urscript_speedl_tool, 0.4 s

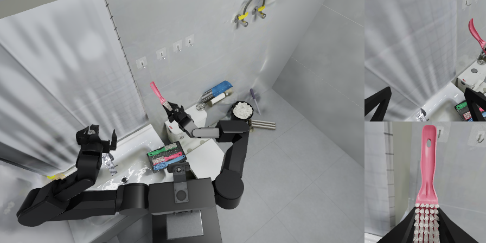R -106 882 600, -68 -5 73, 73 -13 67, 29. L -351 702 352, -9 36 93, 96 28 -2, 99. Camera 1383, -2 87 49, 100 2 0

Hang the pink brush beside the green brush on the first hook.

speedl(in_tool([0.102, 0.016, 0.089, -0.27, 0.32, 0.13]), a=5) # right
rq_move(215) # right
speedl(in_tool([0.000, 0.000, 0.000, 0.00, 0.00, 0.00]), a=5) # left
rq_move(2) # left
